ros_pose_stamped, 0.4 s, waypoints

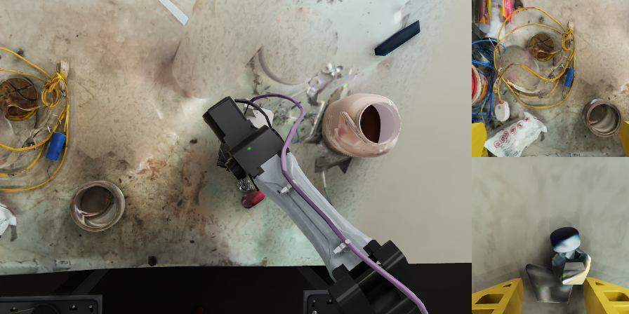R 316 -74 14, 0 0 -100, -26 -97 0, 39. L 282 347 308, 48 -2 -88, -3 -100 1, 93. Camera 299 6 860, 2 -8 -100, 0 -100 8
right_pose: {position: {x: 0.3156, y: -0.0740, z: 0.0142}, orientation: {x: -0.992, y: 0.130, z: 0.002, w: 0.001}}
right_gripper: {position: 0.0392}
left_pose: {position: {x: 0.2821, y: 0.3475, z: 0.3077}, orientation: {x: 0.969, y: -0.011, z: 0.247, w: 0.009}}
left_gripper: {position: 0.0930}

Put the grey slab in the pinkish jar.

right_pose: {position: {x: 0.3157, y: -0.0747, z: 0.0264}, orientation: {x: -0.992, y: 0.130, z: 0.001, w: -0.002}}
right_gripper: {position: 0.0000}
left_pose: {position: {x: 0.2821, y: 0.3474, z: 0.3078}, orientation: {x: 0.969, y: -0.011, z: 0.247, w: 0.009}}
